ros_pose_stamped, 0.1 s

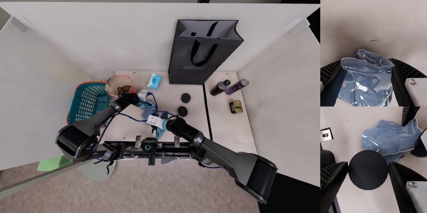R 169 4 82, 12 43 -89, 96 -29 -1, 74. L 292 51 33, 5 -36 -93, -19 -92 34, 72. Camera 110 -25 690, 28 0 -96, 1 -100 0
right_pose: {position: {x: 0.1689, y: 0.0035, z: 0.0822}, orientation: {x: -0.784, y: -0.577, z: -0.180, w: 0.142}}
right_gripper: {position: 0.0735}
left_pose: {position: {x: 0.2921, y: 0.0514, z: 0.0328}, orientation: {x: 0.979, y: -0.088, z: 0.039, w: 0.178}}
left_gripper: {position: 0.0723}

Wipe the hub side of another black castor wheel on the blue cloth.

right_pose: {position: {x: 0.1698, y: 0.0018, z: 0.0761}, orientation: {x: -0.784, y: -0.577, z: -0.179, w: 0.143}}
right_gripper: {position: 0.0552}
left_pose: {position: {x: 0.2923, y: 0.0519, z: 0.0320}, orientation: {x: 0.979, y: -0.091, z: 0.039, w: 0.177}}
left_gripper: {position: 0.0449}
